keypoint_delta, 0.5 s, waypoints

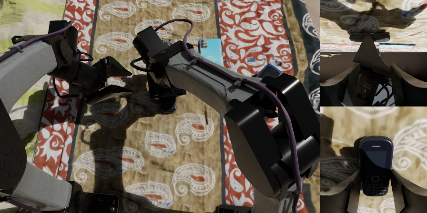R -3 628 277, -1 95 32, 99 -2 10, 48. L -115 561 280, 59 81 6, -10 0 100, 52. Camera 646, -4 94 35, 100 4 0

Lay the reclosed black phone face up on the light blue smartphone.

R499493502510498504489499500 L500500500500500505501501496
